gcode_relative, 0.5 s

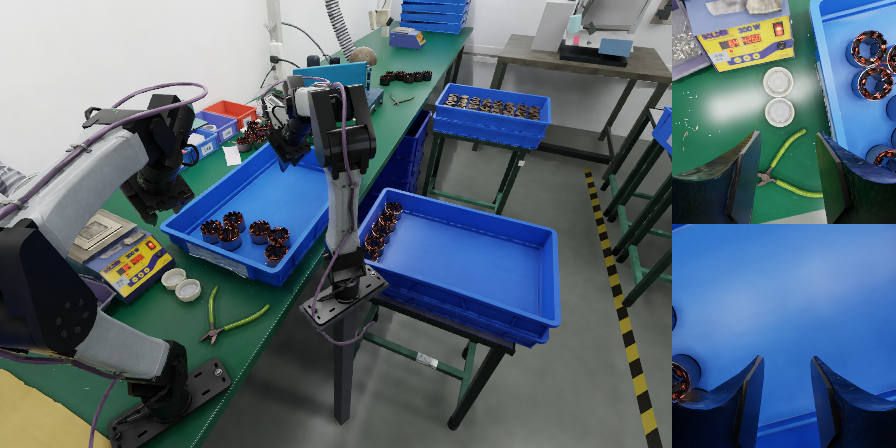R 376 -291 308, 60 10 -79, 14 -99 -2, 38. L 243 73 394, 66 15 -74, 21 -98 -1, 44. Camera -377 124 815, 59 -47 -65, -62 -79 0

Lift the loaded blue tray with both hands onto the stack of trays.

T1 G91 G1 X37.2 Y-49.4 Z1.3 A1.1 B-4.1 C4.6 S38.6
T2 G91 G1 X-6.5 Y-52.0 Z-29.4 A1.6 B-5.3 C4.7 S43.7
